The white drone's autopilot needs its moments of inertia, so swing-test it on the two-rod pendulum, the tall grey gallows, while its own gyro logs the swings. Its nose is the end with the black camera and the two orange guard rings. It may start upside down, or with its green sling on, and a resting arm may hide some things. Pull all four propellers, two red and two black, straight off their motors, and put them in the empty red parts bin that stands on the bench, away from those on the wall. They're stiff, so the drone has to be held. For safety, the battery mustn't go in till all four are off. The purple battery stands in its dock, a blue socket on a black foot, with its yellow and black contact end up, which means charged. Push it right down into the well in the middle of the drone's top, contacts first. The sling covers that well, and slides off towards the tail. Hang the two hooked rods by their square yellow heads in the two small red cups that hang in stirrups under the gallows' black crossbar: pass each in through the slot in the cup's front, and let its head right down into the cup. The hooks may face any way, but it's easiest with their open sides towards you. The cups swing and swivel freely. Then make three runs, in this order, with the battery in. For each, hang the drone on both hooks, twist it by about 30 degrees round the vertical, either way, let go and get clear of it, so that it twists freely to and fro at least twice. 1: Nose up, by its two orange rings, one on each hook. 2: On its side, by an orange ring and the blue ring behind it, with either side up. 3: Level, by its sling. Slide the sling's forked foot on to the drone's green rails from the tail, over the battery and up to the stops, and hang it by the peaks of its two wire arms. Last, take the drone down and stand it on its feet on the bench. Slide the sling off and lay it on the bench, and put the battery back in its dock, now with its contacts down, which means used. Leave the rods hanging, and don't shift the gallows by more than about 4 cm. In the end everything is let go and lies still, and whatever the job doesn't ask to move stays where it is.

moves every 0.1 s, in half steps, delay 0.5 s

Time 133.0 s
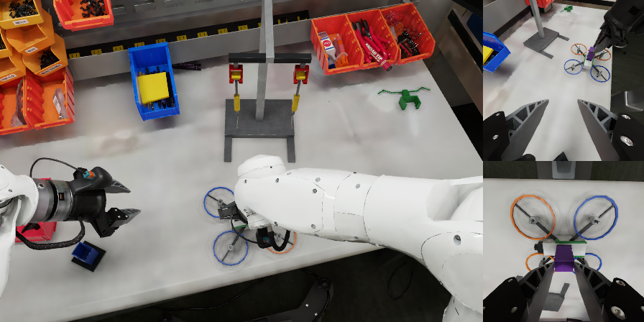C562 R503713332493596526403500475029e561593278 L443692327553579531551499414046e405654228

R500516500
R500514500
R500514500
R500510500
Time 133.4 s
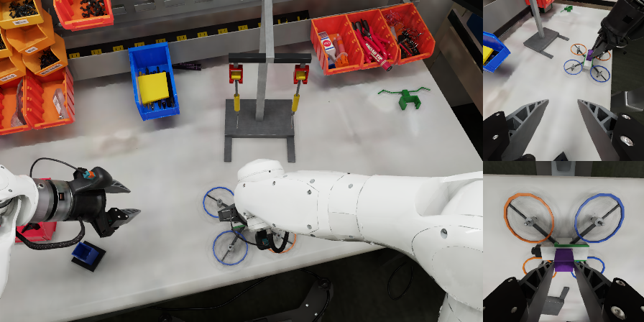C562 R503716332493596526403500475029e560594279 L443692327553579531551499414046e405654228

R502506500
R502506500
R502506499
R502506499
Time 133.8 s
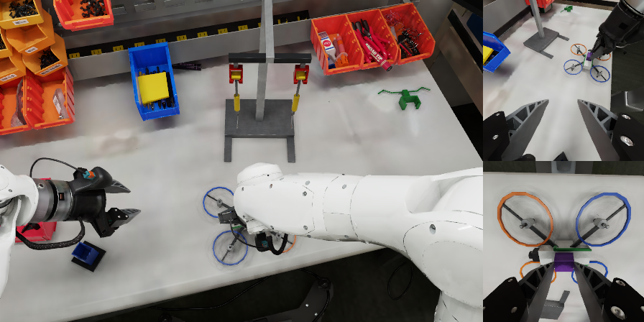C562 R503719332493596526403500475029e558595280 L443692327553579531551499414046e405654228

R502506499
R502506499
R502506499
R502506499
R502506499
R502506499
R502506499
R502506499
R502506499
R502508499
R502510499
R502510499
R503510497
R503510497
R503510497
R503510497
R503510497
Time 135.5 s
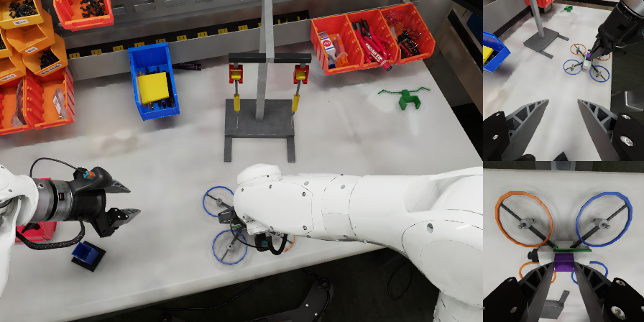C562 R503720333493596526403500475029e558596281 L443692327553579531551499414046e405654228

R503510497
R503510497
R503510497
R503510495
R505510495
R505510495
R503510495
R503506495500500498522
R505502495500500498522
R511472490498502500518
R511438488497506503500
R506440493499506506500
R516462504494516507500
R531474509488526509500
R539478519487532513500e558502518
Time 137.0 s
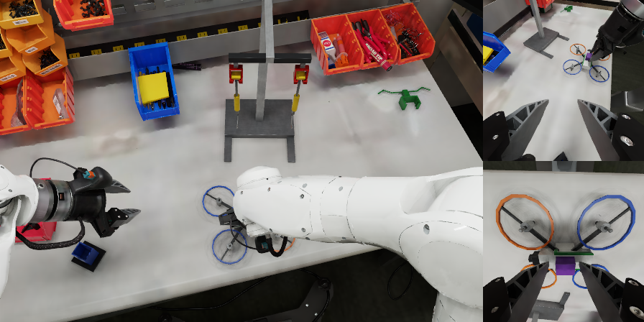C562 R504720332494596526403501475049e558595280 L443692327553579531551499414046e405654228

R540482524486534515500e561506520
R535488518485530513500 L529512501496504507511
R531490517488524509500 L557522501492508517511e503482530
R527490515489522510500 L572522500492512519507e505478538
